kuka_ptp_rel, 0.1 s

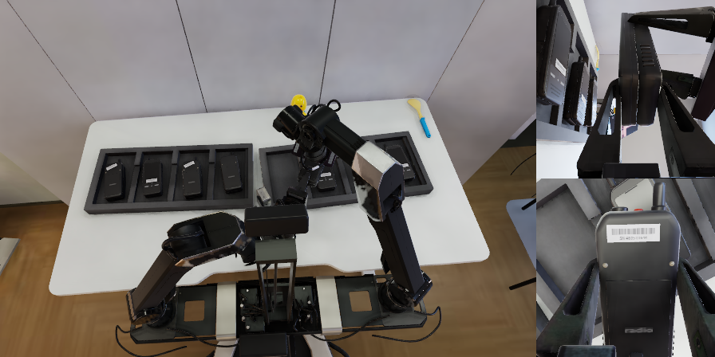R joints 40 125 -127 81 -22 63, 337 -130 140, 38 -19 -91, -45 -89 0, 54. L joints -71 125 -49 -75 45 -90, 271 -96 132, 89 -45 -1, 1 -1 100, 27. Camera -161 11 890, 50 -1 -86, -5 -100 -2

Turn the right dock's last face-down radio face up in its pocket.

R: PTP_REL {A1 0.04, A2 0.24, A3 -0.51, A4 0.44, A5 0.04, A6 0.11}
R: GRIP(82.5)
L: PTP_REL {A1 -0.04, A2 -0.55, A3 -0.53, A4 1.46, A5 0.01, A6 3.04}
L: GRIP(0.0)
